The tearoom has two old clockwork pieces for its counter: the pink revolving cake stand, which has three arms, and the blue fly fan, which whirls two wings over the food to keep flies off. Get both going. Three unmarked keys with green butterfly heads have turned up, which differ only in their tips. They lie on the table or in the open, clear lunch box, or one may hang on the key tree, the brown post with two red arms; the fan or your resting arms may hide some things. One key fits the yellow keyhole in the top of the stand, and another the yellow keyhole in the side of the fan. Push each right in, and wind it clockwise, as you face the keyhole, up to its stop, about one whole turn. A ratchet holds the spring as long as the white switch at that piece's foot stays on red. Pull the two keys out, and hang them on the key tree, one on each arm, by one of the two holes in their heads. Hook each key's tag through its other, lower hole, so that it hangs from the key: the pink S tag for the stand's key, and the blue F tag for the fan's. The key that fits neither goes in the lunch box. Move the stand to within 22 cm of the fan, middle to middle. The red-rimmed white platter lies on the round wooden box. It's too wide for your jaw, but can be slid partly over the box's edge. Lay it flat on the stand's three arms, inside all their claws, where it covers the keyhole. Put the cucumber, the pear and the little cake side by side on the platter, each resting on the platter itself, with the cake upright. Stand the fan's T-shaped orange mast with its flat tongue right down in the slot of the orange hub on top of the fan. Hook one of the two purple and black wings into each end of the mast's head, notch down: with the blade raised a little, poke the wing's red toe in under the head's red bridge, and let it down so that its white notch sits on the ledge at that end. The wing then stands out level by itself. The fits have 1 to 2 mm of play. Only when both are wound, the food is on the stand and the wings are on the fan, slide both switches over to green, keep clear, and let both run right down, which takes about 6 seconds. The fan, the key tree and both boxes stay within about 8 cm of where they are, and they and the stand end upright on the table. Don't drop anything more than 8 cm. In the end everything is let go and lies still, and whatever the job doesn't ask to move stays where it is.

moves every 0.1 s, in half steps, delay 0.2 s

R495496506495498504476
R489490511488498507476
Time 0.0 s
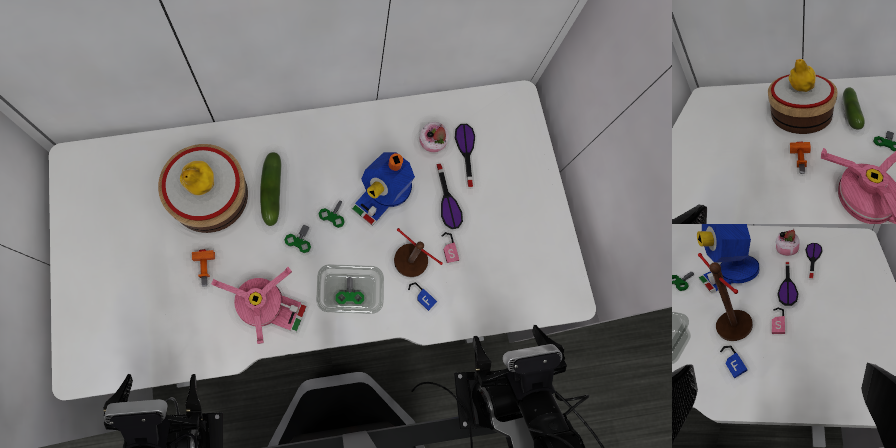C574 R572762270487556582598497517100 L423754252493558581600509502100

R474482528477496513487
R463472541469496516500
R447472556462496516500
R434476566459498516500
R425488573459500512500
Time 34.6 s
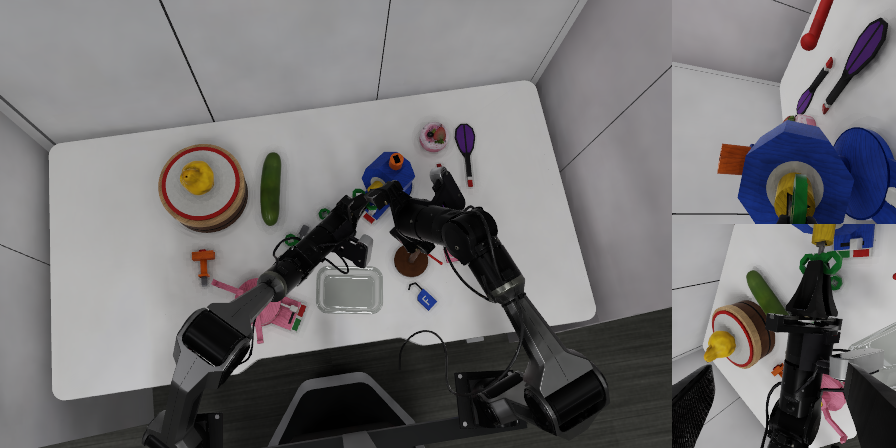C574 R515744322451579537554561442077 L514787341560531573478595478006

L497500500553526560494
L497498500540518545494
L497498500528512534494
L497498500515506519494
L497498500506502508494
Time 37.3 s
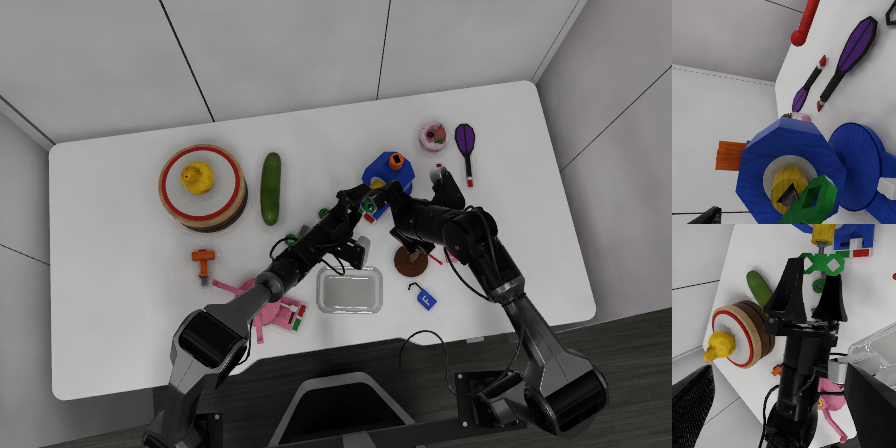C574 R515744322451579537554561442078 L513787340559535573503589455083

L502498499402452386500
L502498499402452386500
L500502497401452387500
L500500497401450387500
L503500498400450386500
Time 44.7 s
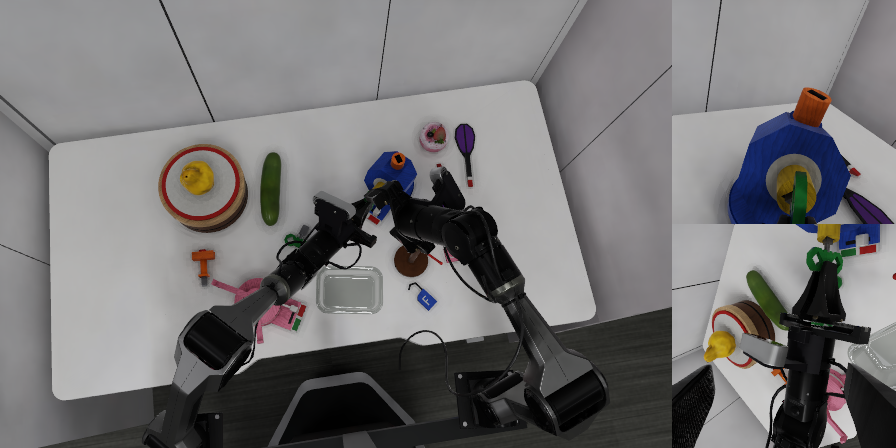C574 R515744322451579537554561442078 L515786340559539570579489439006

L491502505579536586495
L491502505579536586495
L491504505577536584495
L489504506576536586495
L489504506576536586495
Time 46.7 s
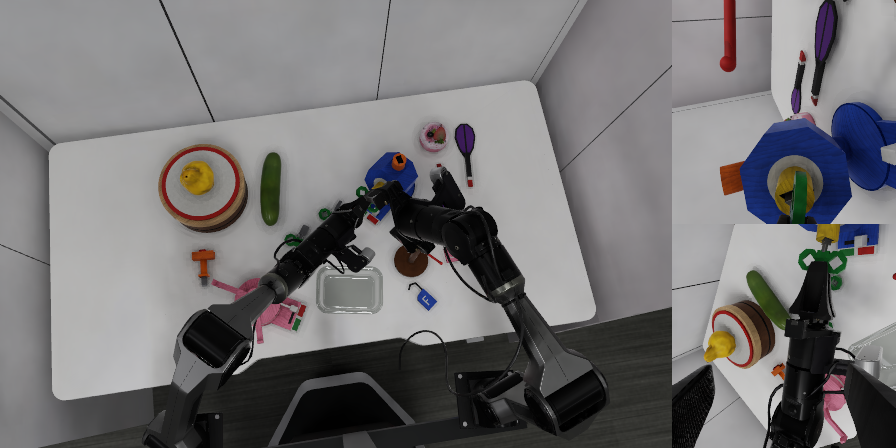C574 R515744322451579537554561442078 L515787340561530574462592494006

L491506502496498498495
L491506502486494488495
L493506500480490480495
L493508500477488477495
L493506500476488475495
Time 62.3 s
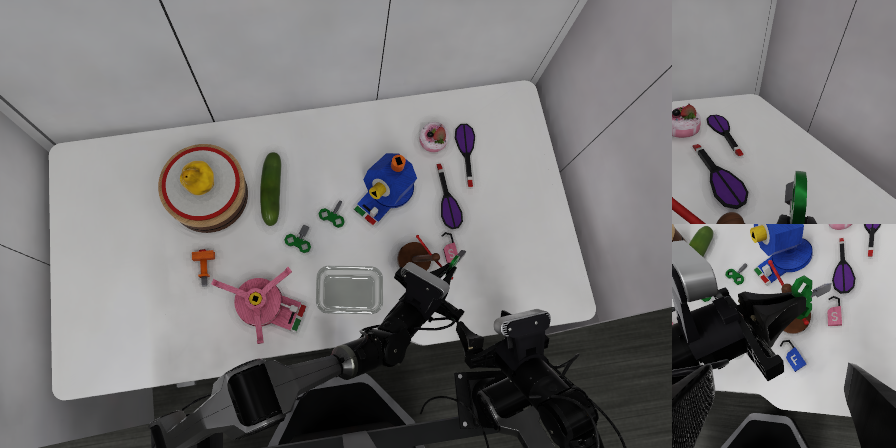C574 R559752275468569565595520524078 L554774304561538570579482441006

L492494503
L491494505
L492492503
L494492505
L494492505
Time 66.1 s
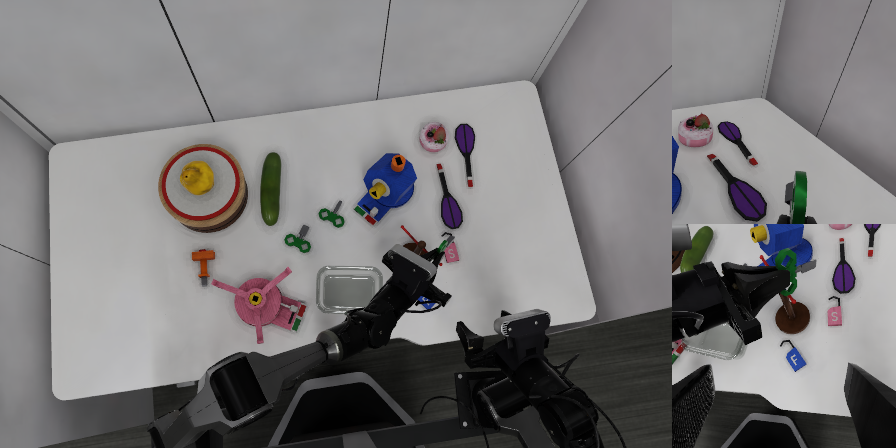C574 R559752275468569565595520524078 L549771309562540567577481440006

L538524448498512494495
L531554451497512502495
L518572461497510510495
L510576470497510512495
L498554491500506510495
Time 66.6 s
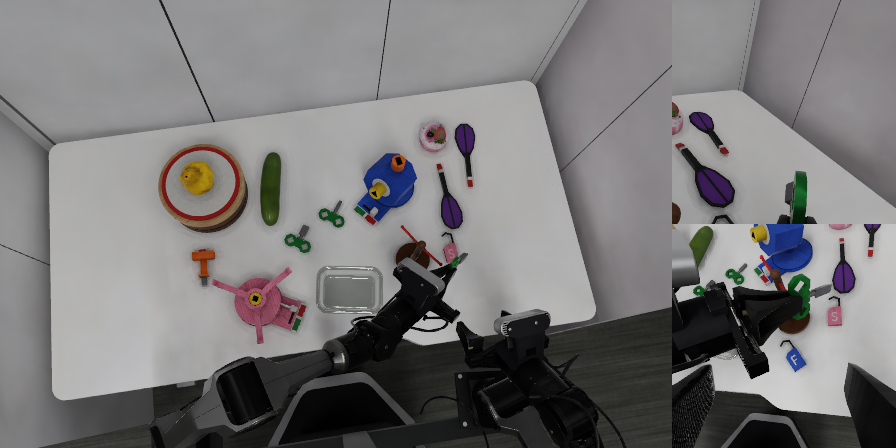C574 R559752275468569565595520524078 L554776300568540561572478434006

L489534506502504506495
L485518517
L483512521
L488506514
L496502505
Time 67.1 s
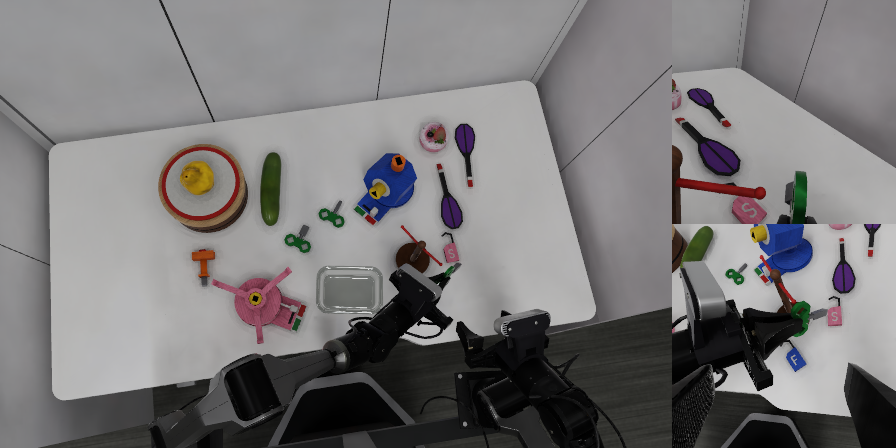C574 R559752275468569565595520524078 L552784300568544559571481432006

hold
hold
hold
hold
hold
L500498503
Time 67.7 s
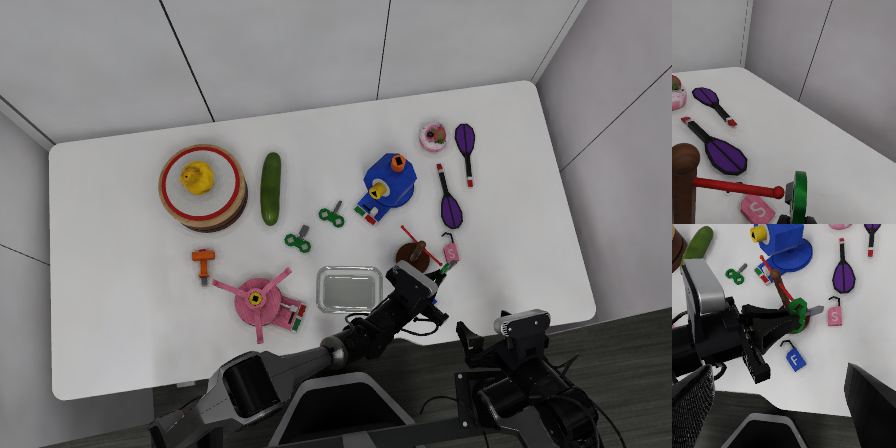C574 R559752275468569565595520524078 L551784301568544559571481432006

L498500504
L493500508
L490502513
L487504515
L486502518
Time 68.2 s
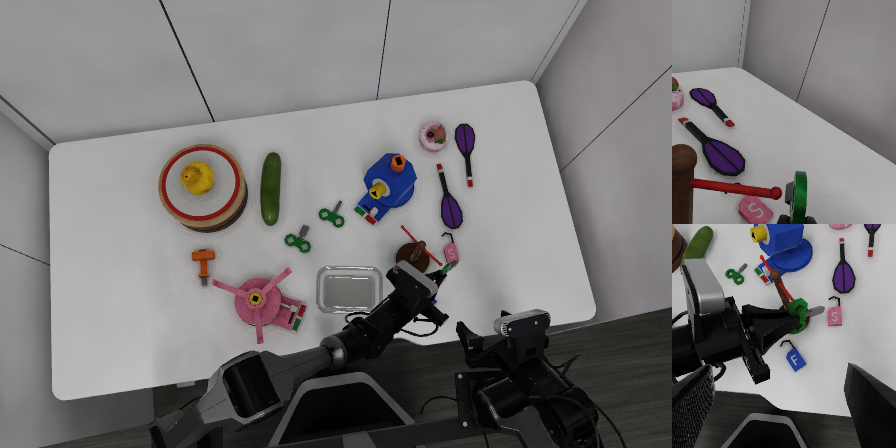C574 R559752275468569565595520524078 L551785301568544558571481432006

L483502518
L483500521
L483502518
L483504518502500499495
L489502511
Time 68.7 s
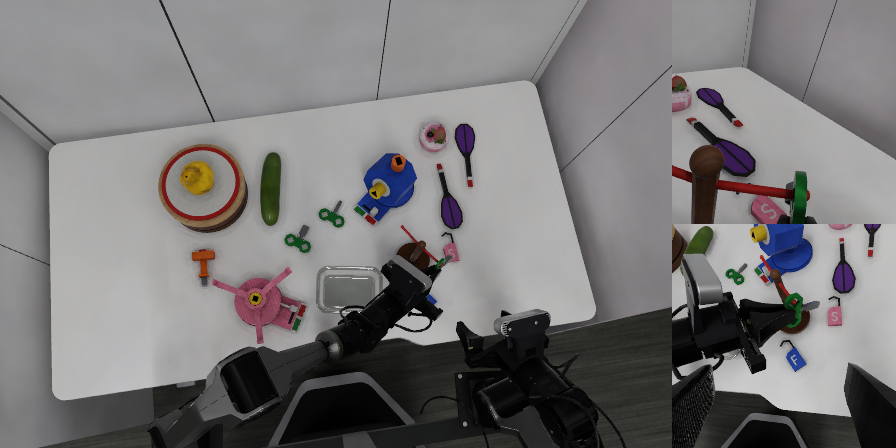C574 R559752275468569565595520524078 L548786305568544558571481432006

L495496506
L498496504
L498496504
L498496504
L498496504
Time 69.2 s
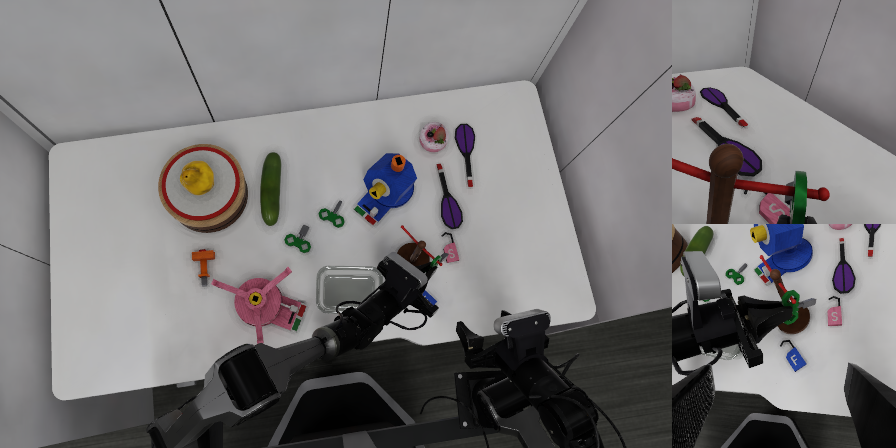C574 R559752275468569565595520524078 L547786305568544558570481431006

L498496504
L498496504
L498496504
L497496502
L498498501
L498498501
L498496501
L498496501
L498496501
hold
L498496501
L500496503
L501496502499500498514
L501496502499500498513
L500496500500500500510
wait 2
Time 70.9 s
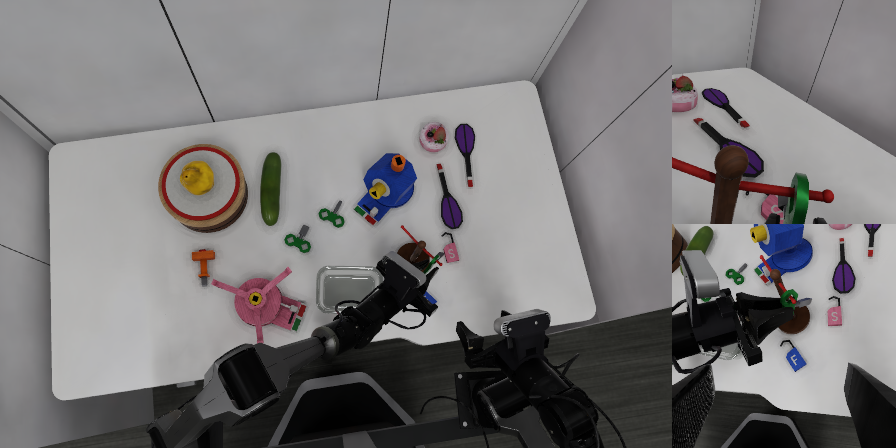C574 R559752275468569565595520524078 L547786306568544558571481432018

hold
L491496492
L481492482
L472486474
L468484469
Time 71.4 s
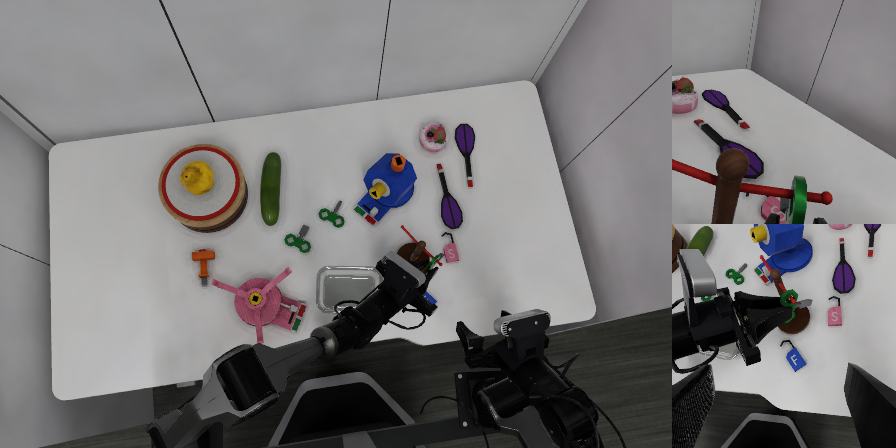C574 R559752275468569565595520524078 L545785305568544559571481432018

L474486472
L481490479
L492496486
L498500491
L502502493
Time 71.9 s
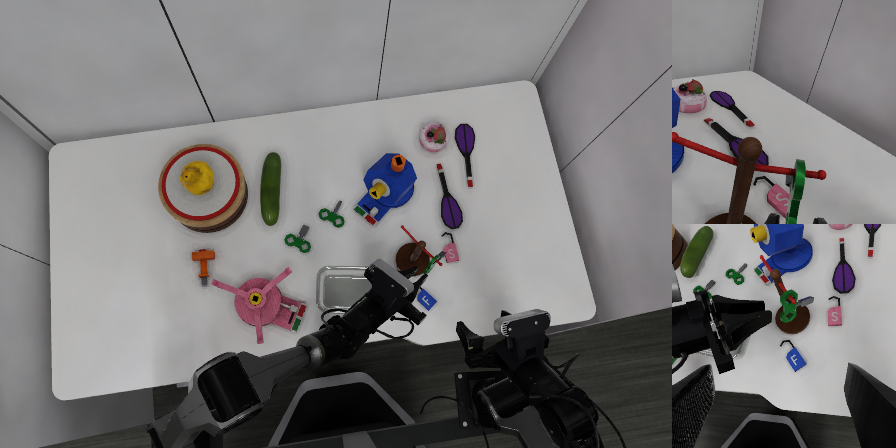C574 R559752275468569565595520524078 L540782301568544559571482432018

L501502494
L501502494
L501502494
L502502496
L502502496
L502500496
L502500496
L502502496
L502502496
L502502496
L502502496
L502502496
R492518506486510508466 L487498490490502503500
R483536511475518517466 L472494484479502509500
R470570520450540533479 L438488462461506518500
R461592525433558544500 L412486444448508525500
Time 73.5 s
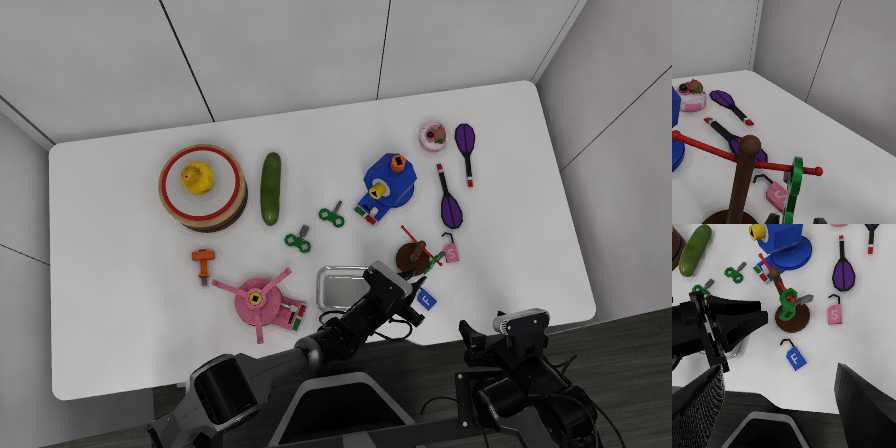C574 R558755276469572562595524520048 L539781299568546557570480431018

R461606528422580552500 L392484422441512528500
R465608527420594554500 L386484404439514529500
R477606523422606550500 L394486398445516527500
R483602518426612544500 L405490399451516525500
R493598510429618539500 L421494414462514519500
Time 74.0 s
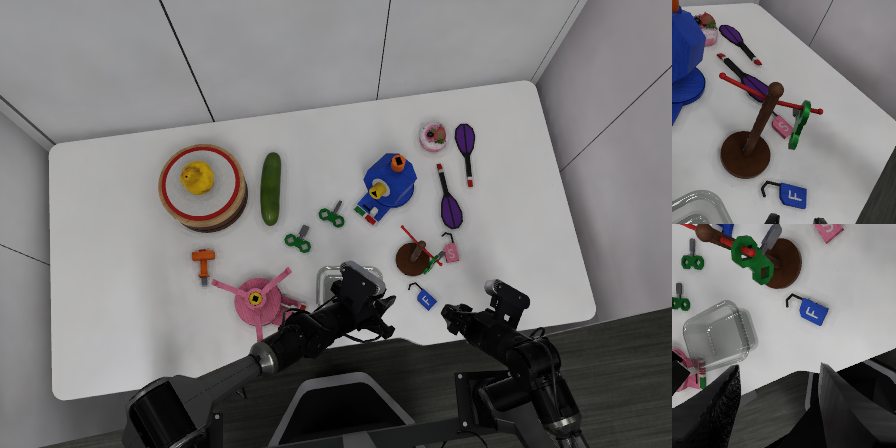C574 R551776280469588535575546452045 L519774285563572531570466436018

R499594506432622537500 L434494427468512514500
R502586506437624533500 L453498445476510511500
R500580507439626529500 L467500460482508509500
R496566518447618526500 L481502475489506506500
R495554526453612524500 L489504486492502503500
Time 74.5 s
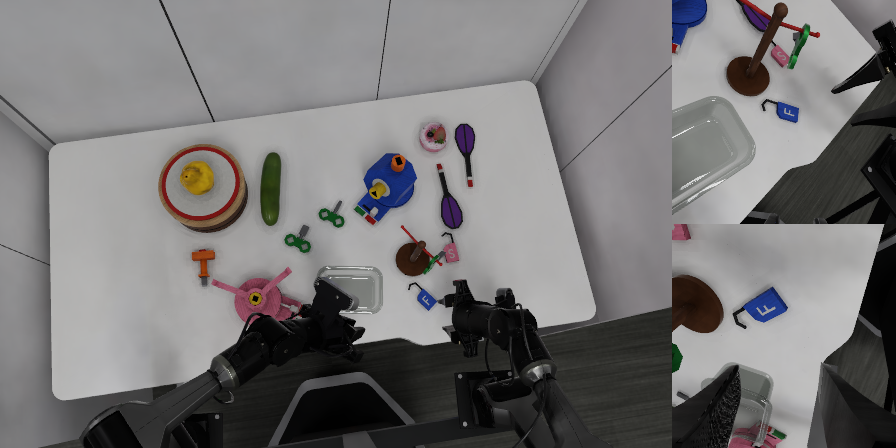C574 R550795283468593517499518402045 L507770272557581512568461438018

R491542535463594521500 L494506492
R489532539471580518500 L495506494
R488520537481558515500 L496506495
R491510537489542511500 L496506495
R492502526493524508500 L496506495
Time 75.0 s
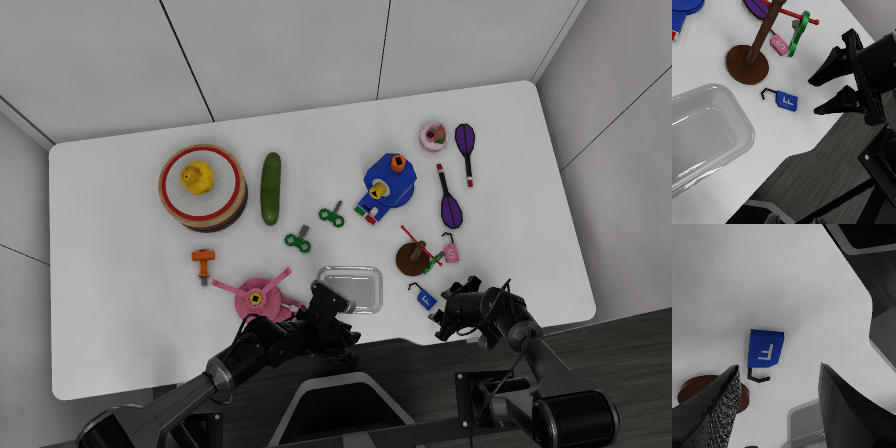C574 R549805289466593513440489421045 L506770271557582510568460438018

R494498515496512505500 L496506495
R495496506500506503500 L496504495
R497496502 L496504495
R497496502 L499504496
R497496502 L499504496
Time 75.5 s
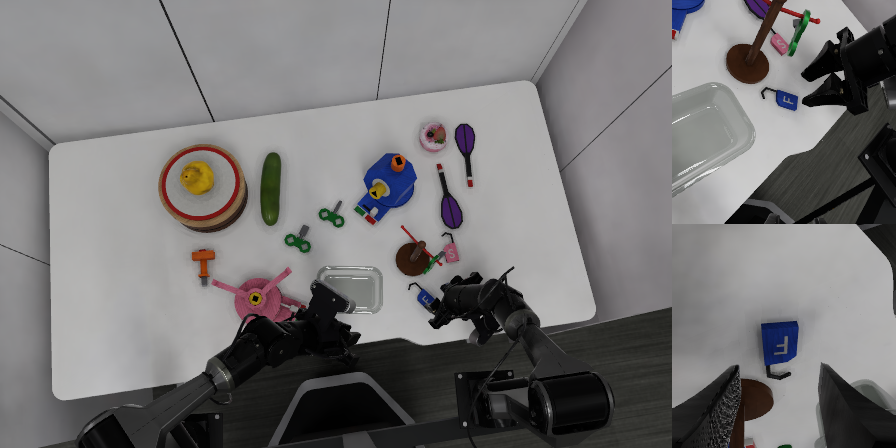C574 R549806292465593514433486428045 L506770271557582510568460439018

R496496501 L498504497
R496496501 L498504497
R496496501 L499504496
R496496501 L499504496
R496496501 L498504497
R497496500 L498504497
R497498500 L499504496
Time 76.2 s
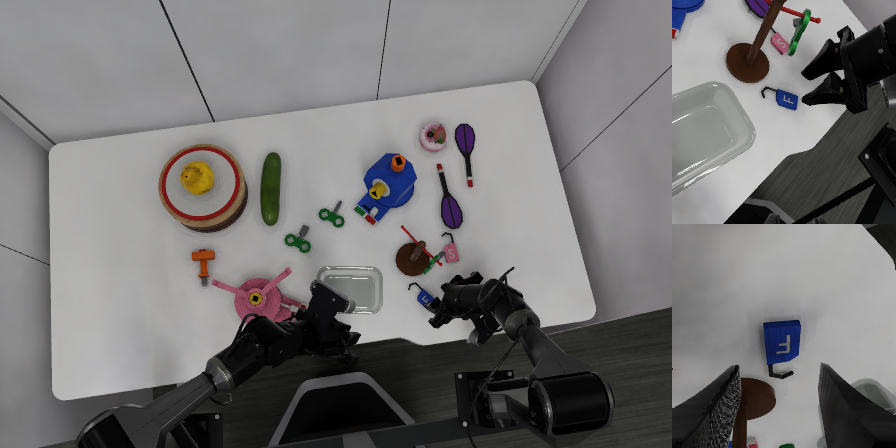C574 R549806292465593515432486428045 L506770271557582510568460439018

L499504496
L499504496
R491514502 L499504496
R485530504 L498504497
R485540507 L498504497
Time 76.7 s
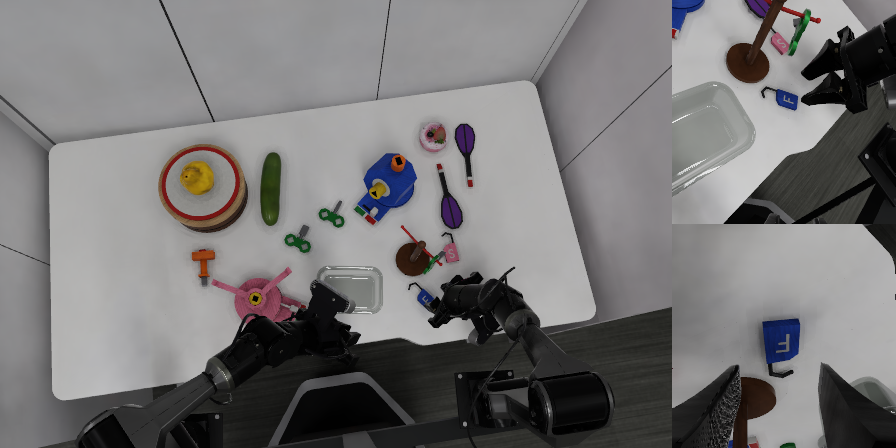C574 R549806292465592515431485429045 L506770271557582510568460439018

R486542505 L499504498
R490536500
R492528496
R495524494
R495522491
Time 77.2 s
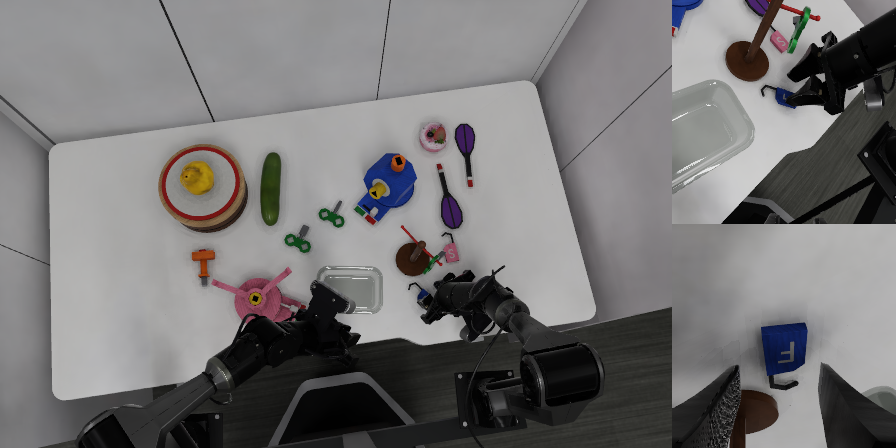C574 R546812295465592516431486429045 L506771271557582509568460439018

R495520491
R497516492
R498512491
R503508490
R503506490
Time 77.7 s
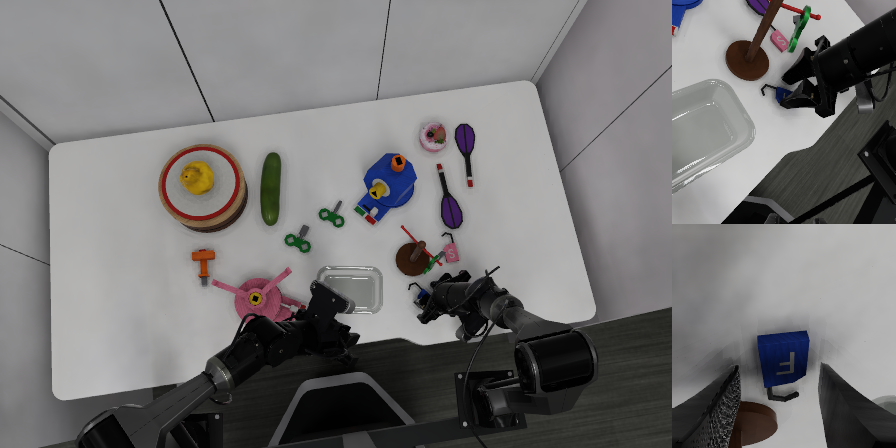C574 R545815296465592516431486429045 L506771271557582509568460439018

R501506489
R501506489
R501506489
R501506489
R501506489
R503506490
R503506490
R503506490
R501506489
R501506489
R503506490
R502506493
R502504493
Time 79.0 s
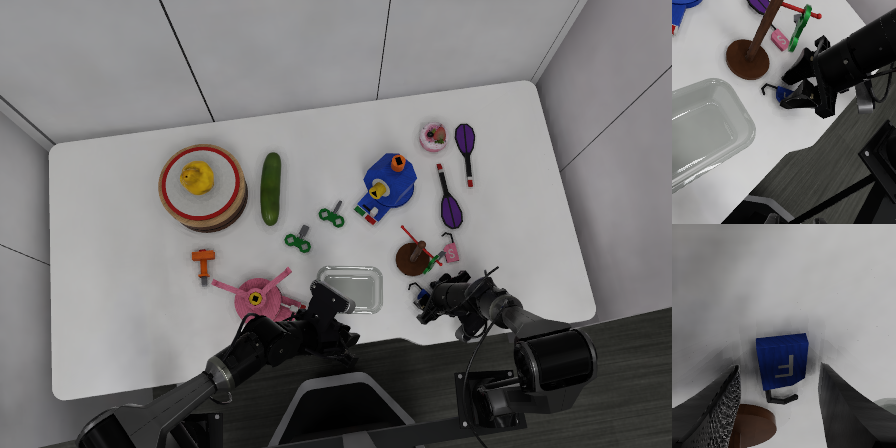C574 R545815295465592516431486429045 L506771271556582509568460439018

R502504493
R501504492
R501504492
R501504492
R502504493
R502504493
R502504493
R503506490
R503506490
R503508488
R503508488
R503508488
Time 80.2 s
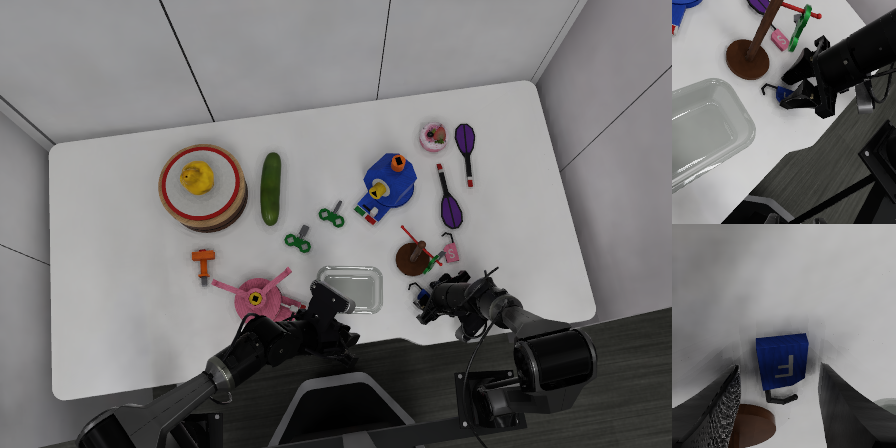C574 R545815295465592516431486429044 L506771271556582509568460439018

R505508486
R505508486
R505508486
R505508486496498498464
R505508486496498498464
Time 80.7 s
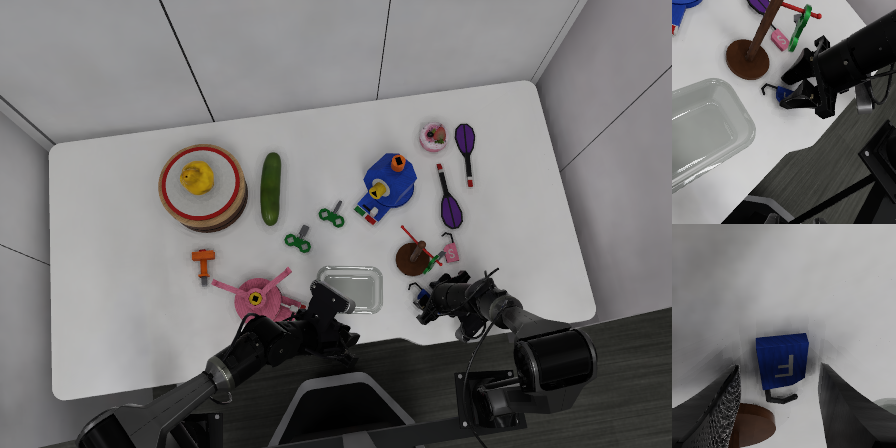C574 R545815295464592517431486429044 L506771271556582509568460439018

R503506488497498500478
R501506489497500500482
R501506489497498500482
R501506489494500499482
R503498488
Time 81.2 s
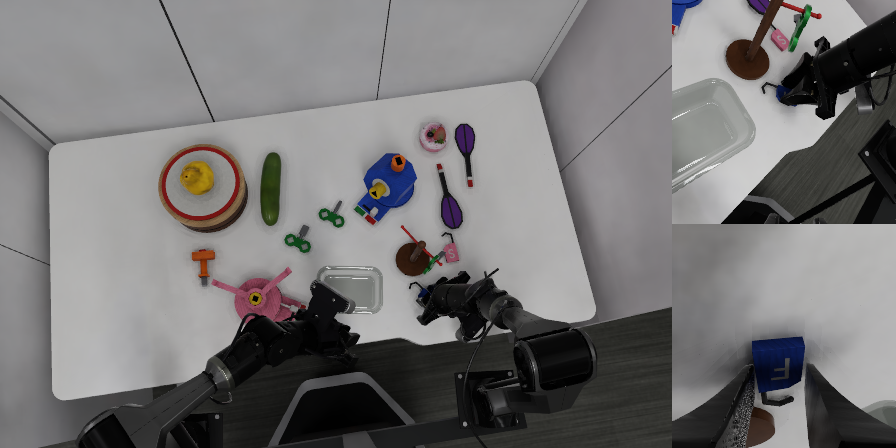C574 R545816295464592516431486429027 L506771271556582509568460439018

R501492489
R501484489
R500474493
R498472497
R497474500
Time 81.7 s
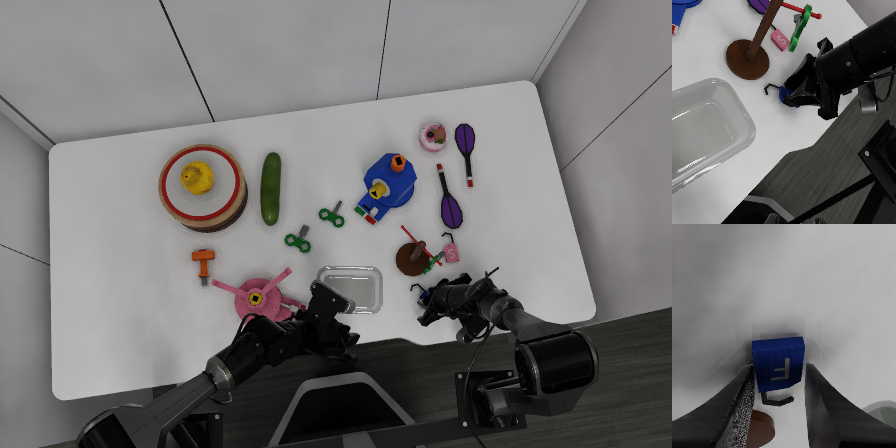C574 R545814294465593514430485430027 L506771271556582509568460439018

R497482500
R497488500
R497492500
R498494501
R498494501
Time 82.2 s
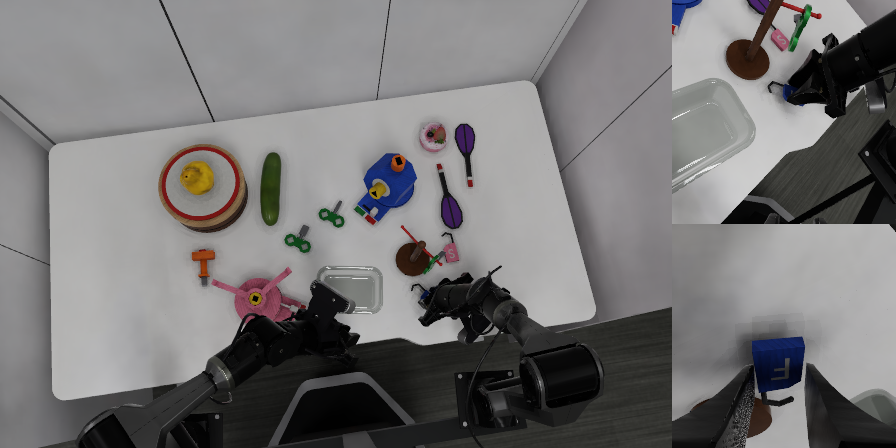C574 R545812293465593514430484430027 L506771271556582509568460439018

R498494501
R498494501
R498494501
R498494501
R498496501
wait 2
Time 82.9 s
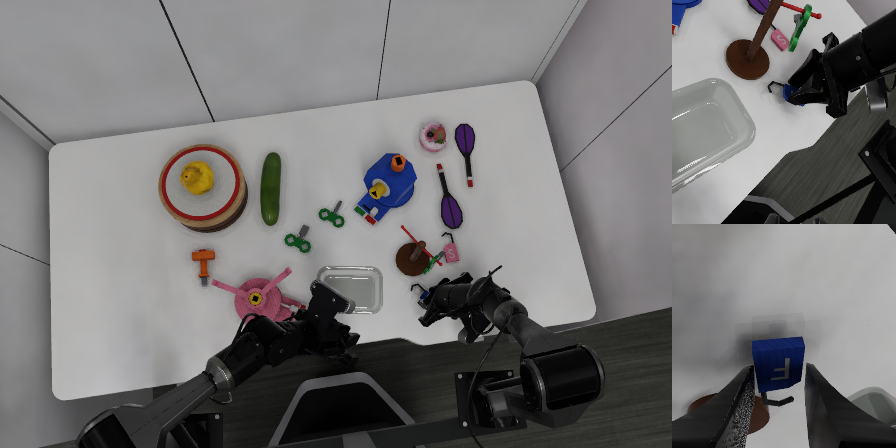C574 R545811293465592514431484429027 L506771271556582509568460439018

hold
R495496484506482498490 L507500515504506502540
R490492465508464494490 L513502533507512502540
R488490429513426490490 L524504567517524502540
R488494399512400486490 L531504592523534500538
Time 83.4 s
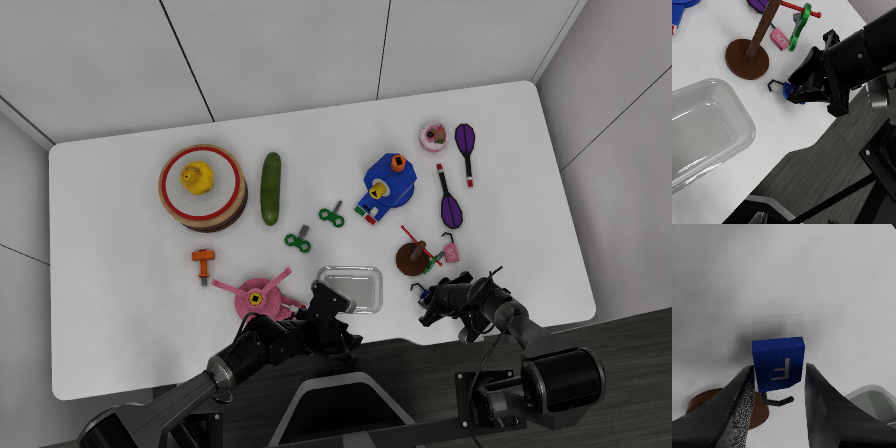C574 R544810293464592515436487425027 L507772272556583508567461437052

R495498385514374482490 L530510618529542498525
R502500388515364481490 L528516632532546498510
R510500401515358481490 L518524635535546496500
R515500415514356482490 L509526634536546495500
R520500434509354483490 L500528618534542492500
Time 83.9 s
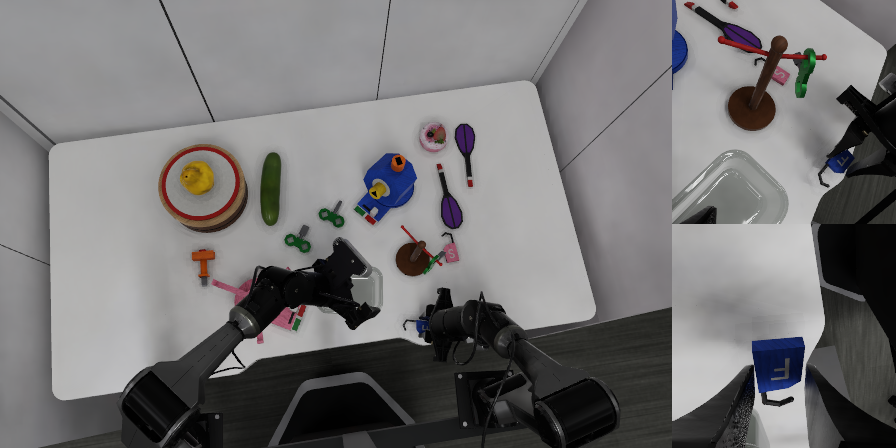C574 R541808273469595498511501401027 L512776296558581507547474416090

R519498450507354482490 L496524606531538491500
R516492472506354485490 L493520583527532492500
R513492485503354485490 L492514569522526493500
R510492497501352484490 L494508548518520494500
R509492505499352486490 L494502532514514495500
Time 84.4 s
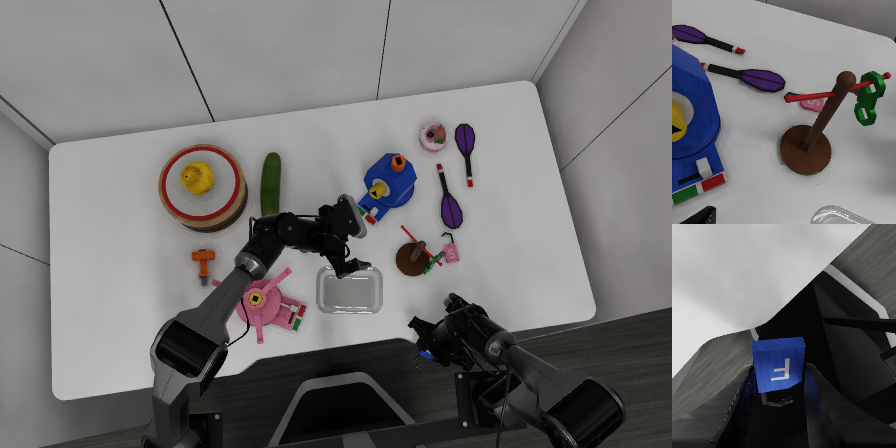C574 R545806262491598483590501457027 L511783319564576509525490404090

R507492515499352486490 L499498516508508497500
R504492522498354484490 L502494506503504498500
R503490533498354481490 L504492499
R500488540498354481490 L503492498
R499484551500354477490 L503492498
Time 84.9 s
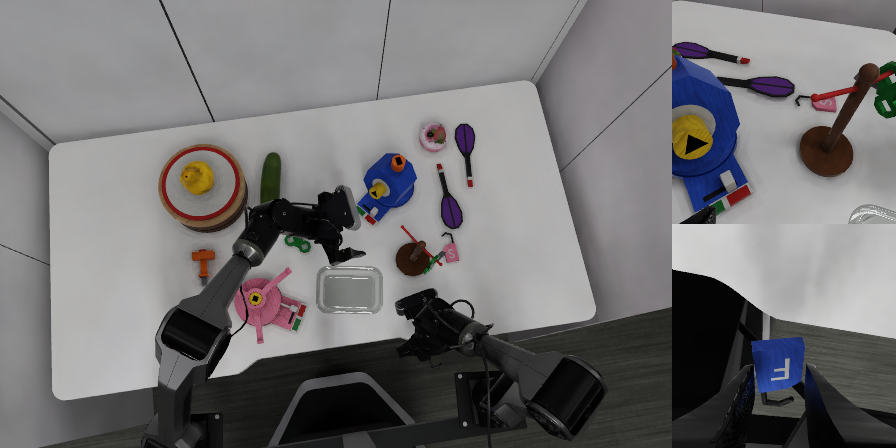C574 R547804265517598488583492555027 L510784323566575509519495402090

R498480560502354476490 L503492498
R496474574504358469490 L503492498
R494470580506362465490 L503492498
R492468584506378462490 L503492498
R489468584508392461490 L502494499
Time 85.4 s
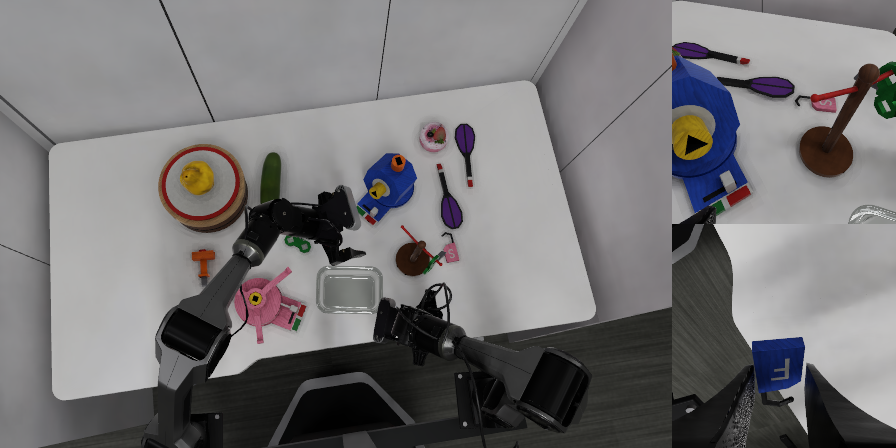C574 R547799279532593517498483599027 L510784323566575509519495402090

R486474574507418467490 L502494499
R484478565505436471490 L501494502
R481488547503462480490 L501494502
R479496531501480489490 L501496502
R485502517500490493490
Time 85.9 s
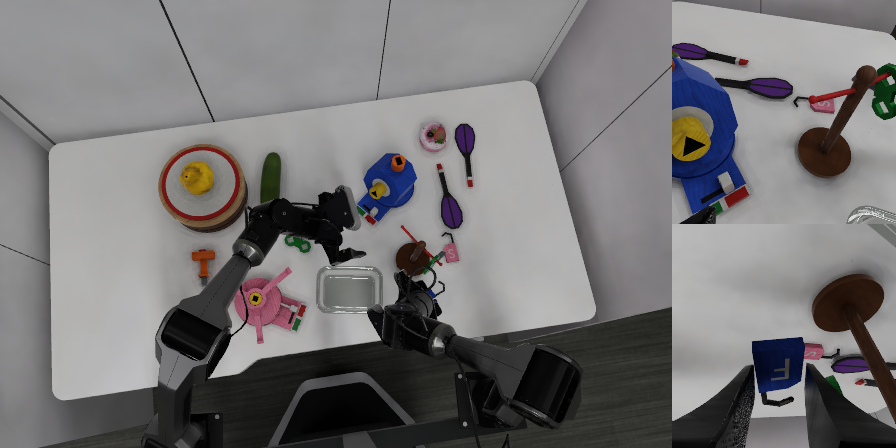C574 R543793295533585541441485580027 L510784323566574509519495402090

R493504508
R500504503
R501504502
R501504502
R501504502
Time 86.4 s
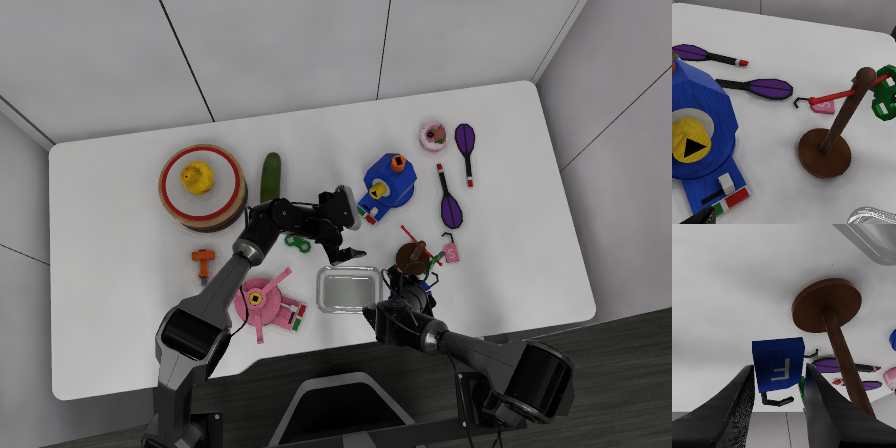C574 R542793297534584542439486578027 L510784323566574509519495402090

R501504502
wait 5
R497500502
R496500505
R495500506
R495500506
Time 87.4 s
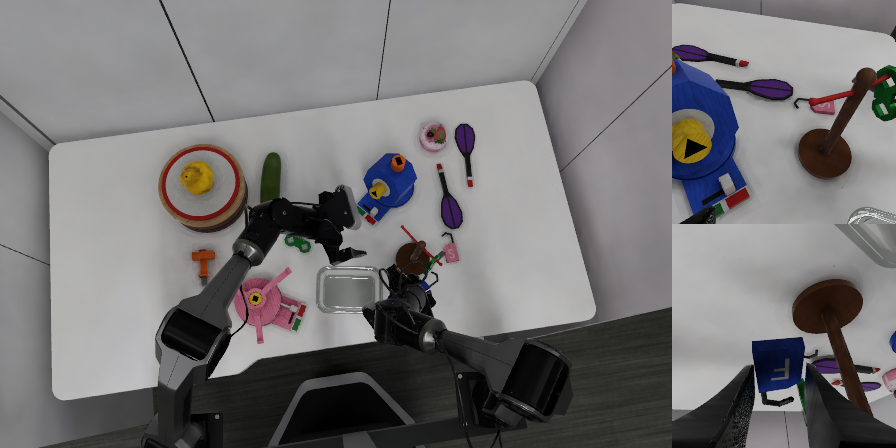C574 R542793297534584542439487578027 L510784323566574509519495402090

R492500506502502499490
R492500506
R492500506
R491500505
R492500503500498500490
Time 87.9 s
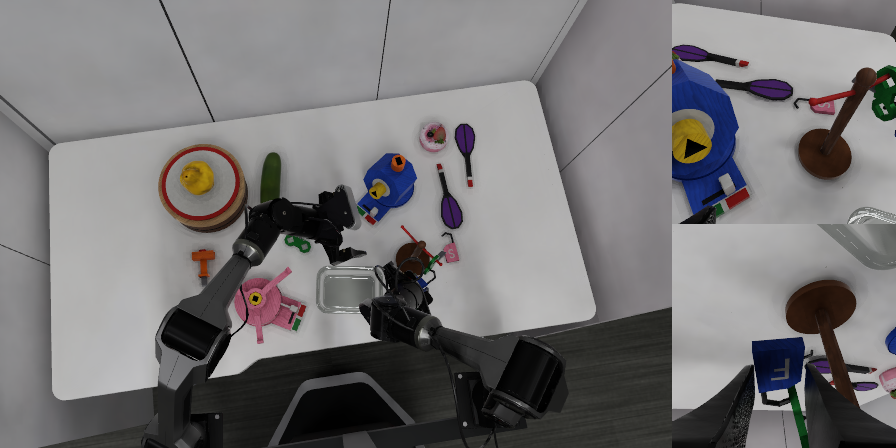C574 R540793299535584542439487578027 L510784323566574509519495402090

R496500501500494500490
R499500498498490501490
R499500498497488500490
R498502497497486500490
R499502496498486501490
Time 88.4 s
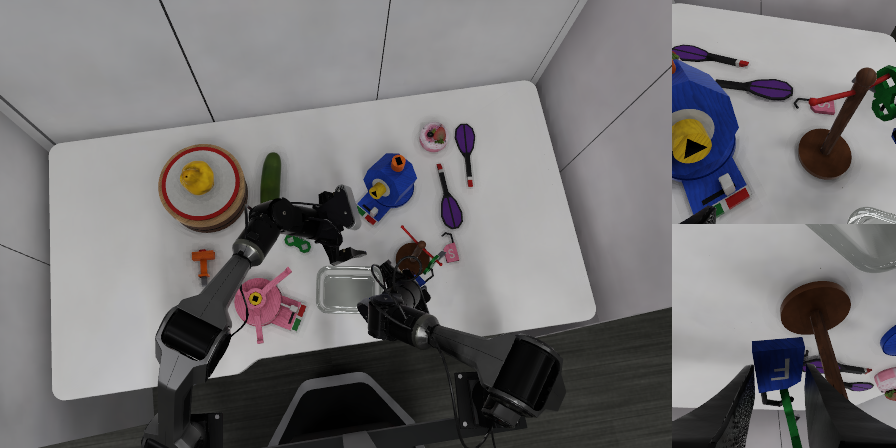C574 R539793299535584542436488576027 L510784323566574509519495402090

R499502496498486501490
R498502494498486501490
R498500494498486501490
R498500494498486501490
R496500495498486501490
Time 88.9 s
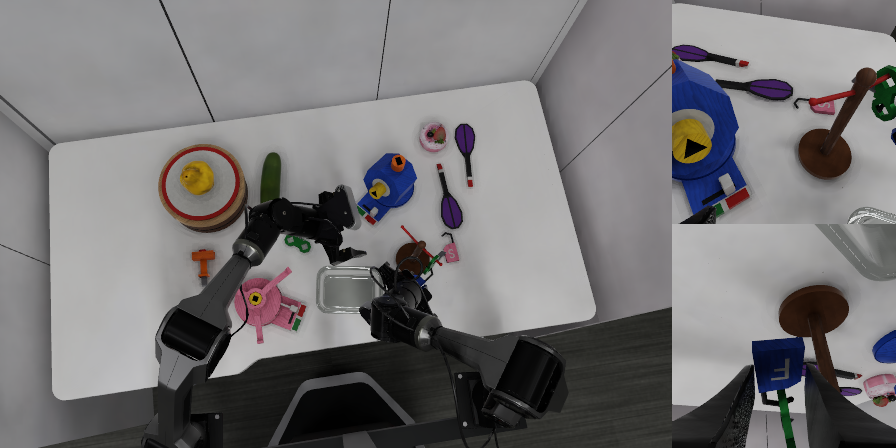C574 R540793299533584544430490571027 L510784323566574509519495402090

R496502495498486501490
R496502495500490503490
R498502494500494503490
R498500494
R498500494
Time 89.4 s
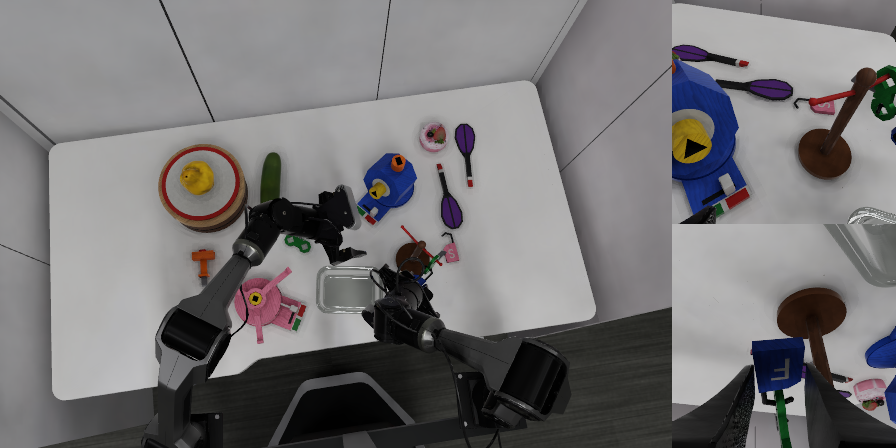C574 R540793300531584545426491567027 L510784323566574509519495402090

R498500494
R498502494
R498502494
R498502494
R496500495
R498500497
R498500497
R498500497
R498500497
R498500497
R498502497
R499502496
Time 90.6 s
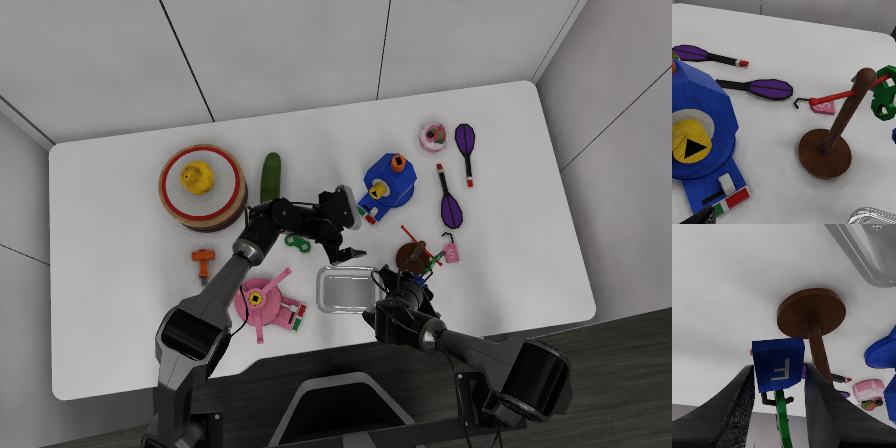C574 R540793299530584545426490567027 L510784323567574509519495402090

hold
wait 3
R500504500
R500506500
R500506500
R500504500
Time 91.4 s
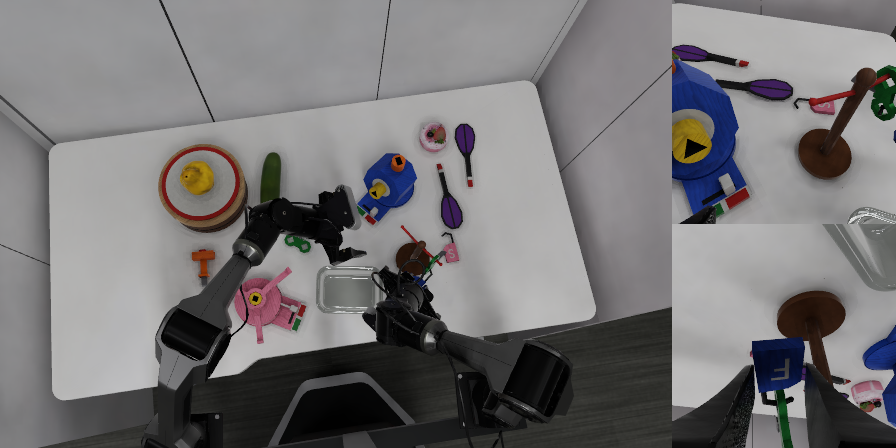C574 R539793299529584545425490566027 L510784323567574509519495402090

hold
hold
hold
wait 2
R501502502500500500514
R500502500500500500510
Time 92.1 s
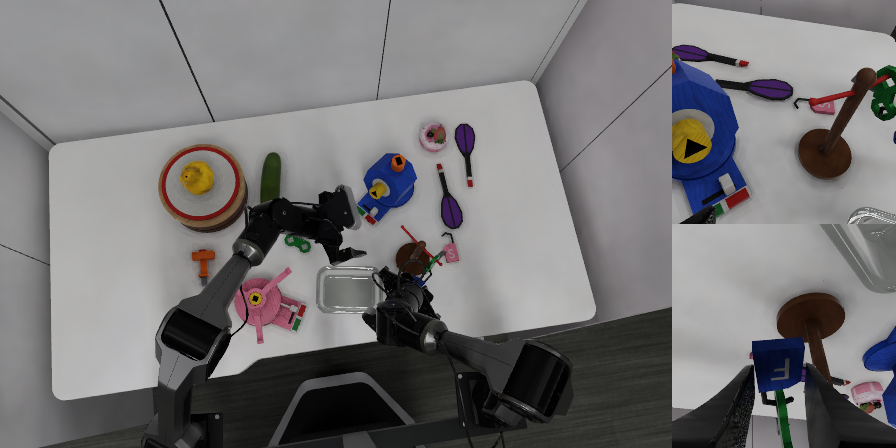C574 R539794299529584545426490566027 L510784323567574509519495402090

R500502500500500500507
hold
hold
hold
R498490494
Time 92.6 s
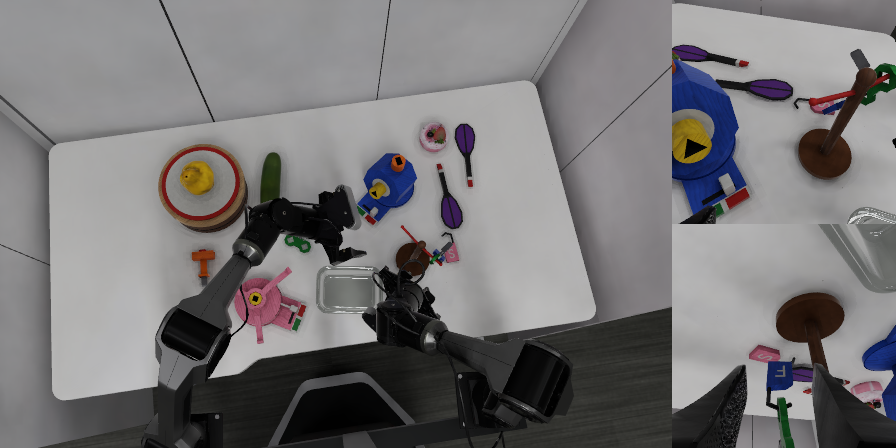C574 R539794299528584545426489566037 L510784323567574509519495402090

R493478488
R490464480
R487454477
R487458480
R491466485
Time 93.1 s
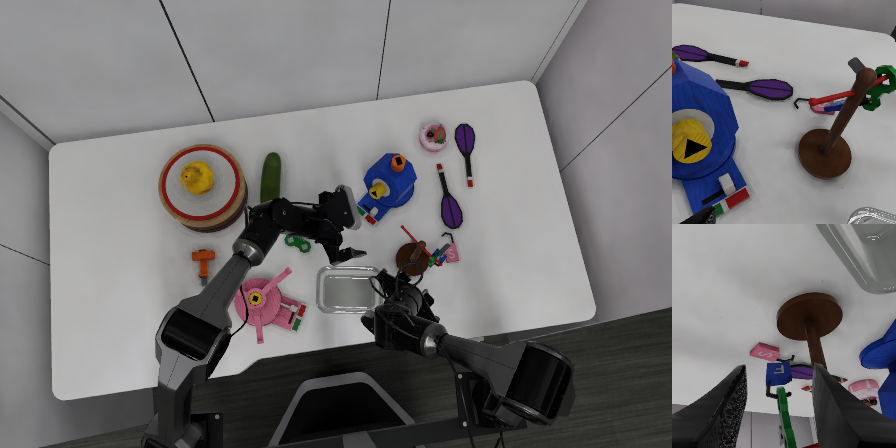C574 R538790297529584546425490565037 L510784323567574509519495402090

R494476489
R498484494
R498488497
R498490497
R498490497
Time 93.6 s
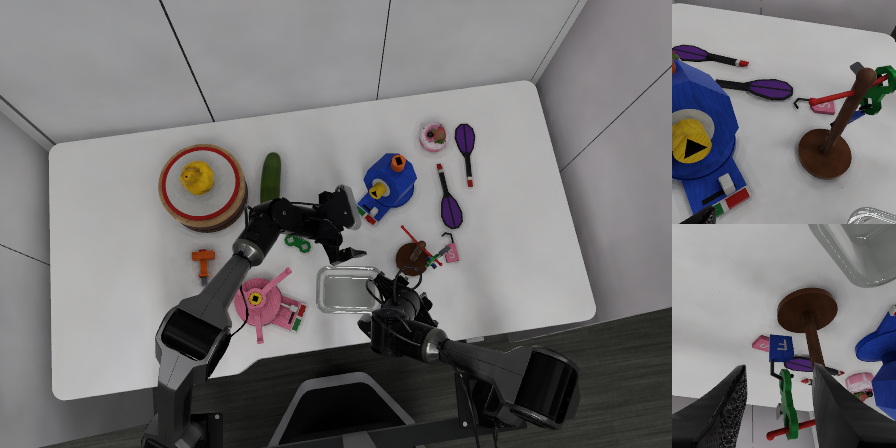C574 R537787295529584546425490565037 L510784323567574509519495402090

R498490497
R498490497
R498490497
R499492498
hold
